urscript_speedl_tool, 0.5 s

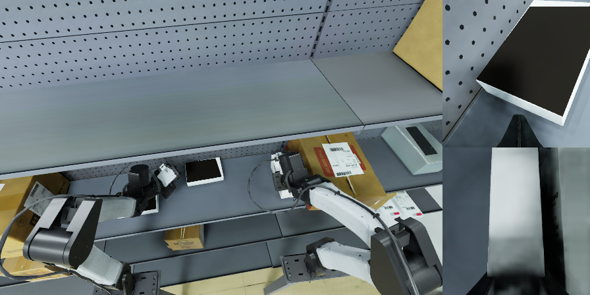R 223 717 422, 2 77 63, 98 -14 13, 27. L -197 741 438, 56 49 67, 64 26 -72, 0. Camera 807, -2 78 62, 100 2 0

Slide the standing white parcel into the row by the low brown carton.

speedl(in_tool([0.000, -0.001, 0.001, 0.00, 0.00, 0.02]), a=5) # right
rq_move(255) # right
speedl(in_tool([0.000, 0.000, 0.000, 0.00, 0.00, 0.00]), a=5) # left
rq_move(255) # left
